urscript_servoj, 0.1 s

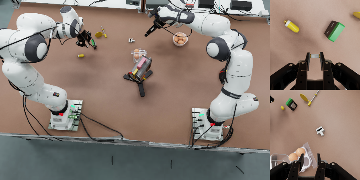R joints 15 43 20 -84 27 132 -45, 601 -42 154, -12 56 -82, 81 -42 -41, 36. L joints -10 4 -1 -139 -13 144 -52, 482 410 137, 1 -12 -99, 77 -63 9, 27. Camera -302 10 1276, 36 1 -93, 6 -100 1
servoj([0.2682, 0.7439, 0.3428, -1.4603, 0.4701, 2.2991, -0.7843]) # right
rq_move(150) # right
servoj([-0.1785, 0.0615, -0.0114, -2.4286, -0.2301, 2.5063, -0.9160]) # left
rq_move(178) # left

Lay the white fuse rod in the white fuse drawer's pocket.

servoj([0.2445, 0.8173, 0.3869, -1.4178, 0.4918, 2.3633, -0.9475]) # right
servoj([-0.2107, 0.1825, -0.0444, -2.3009, -0.2890, 2.4964, -0.9930]) # left
rq_move(254) # left
